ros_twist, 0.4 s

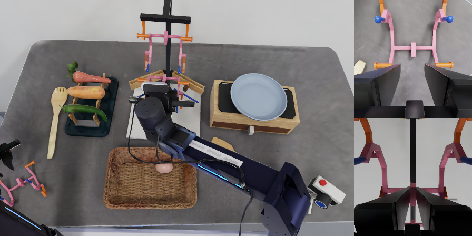R 429 26 272, 97 -4 -22, 4 100 0, 8. L 215 499 91, -17 -12 -98, -61 80 1, 30. Camera -3 5 860, 48 -3 -88, 2 -100 4

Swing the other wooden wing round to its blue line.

right_twist: {linear: {x: 0.000, y: 0.000, z: 0.000}, angular: {x: 0.00, y: 0.00, z: 0.00}}
right_gripper: {position: 0.000}
left_twist: {linear: {x: -0.009, y: -0.003, z: -0.049}, angular: {x: 0.00, y: -0.01, z: 0.01}}
left_gripper: {position: 0.030}
